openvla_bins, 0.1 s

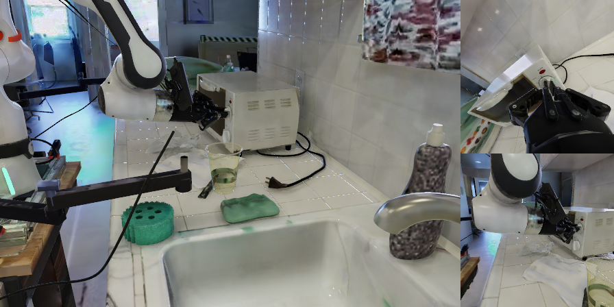R -22 -120 1106, 86 3 51, 25 84 -48, 12. Camera 429, 0 -93 -36

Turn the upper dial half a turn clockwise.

125 127 126 128 128 128 89
